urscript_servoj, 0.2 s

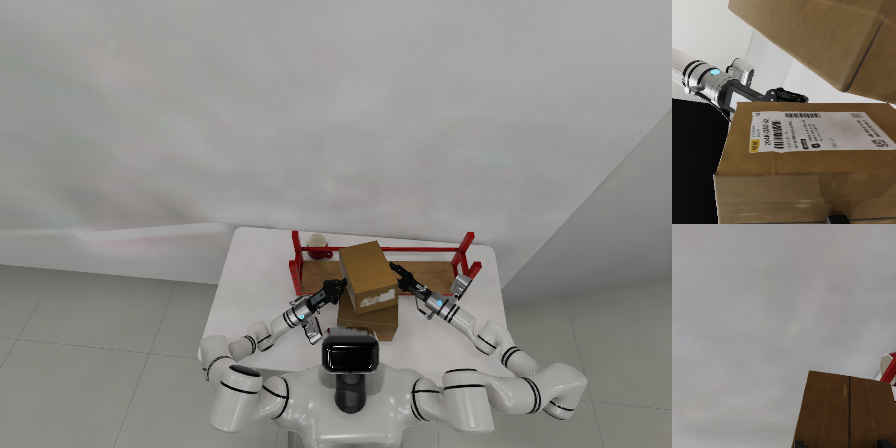R joints 4 66 -133 -98 21 -36 123, 379 -136 319, 64 77 -5, -6 -2 -100, 62. L joints -24 -102 153 53 -28 77 -219, 347 9 314, 42 -81 41, 89 29 -34, 0. Camera -113 19 1331, 55 2 -83, 1 -100 -1
servoj([0.0732, 1.1545, -2.3161, -1.7025, 0.3606, -0.6275, 2.1479]) # right
rq_move(0) # right
servoj([-0.4237, -1.7775, 2.6639, 0.9203, -0.4932, 1.3434, -3.8229]) # left
rq_move(255) # left

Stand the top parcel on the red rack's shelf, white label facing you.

servoj([0.1183, 1.0814, -2.2880, -1.8592, 0.4209, -0.4357, 2.2058]) # right
servoj([-0.4557, -1.8042, 2.6510, 0.8695, -0.5343, 1.3854, -3.9269]) # left
